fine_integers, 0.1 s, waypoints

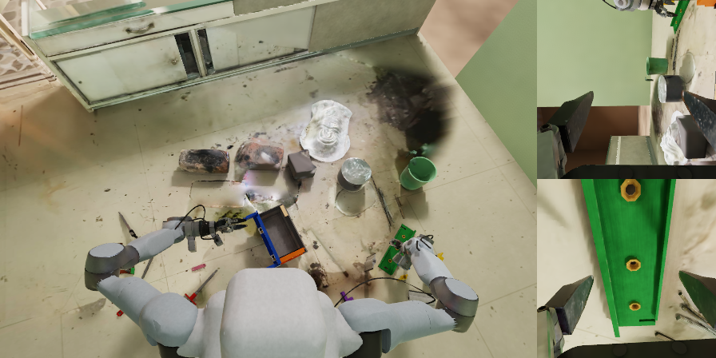R 325 -655 42, 21 -16 -96, 59 80 0, 85. L 379 89 300, 13 -99 0, 0 0 -100, 85. Camera 46 15 1509, 41 -2 -91, 0 -100 2
32479,-65498,4188,9021,27400,-1259,8474,37940,8950,30039,-1377,21584,-21490,8500

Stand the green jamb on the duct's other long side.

32678,-65898,2788,9084,27414,-1269,8592,37991,8959,30087,-1518,21653,-21464,8617
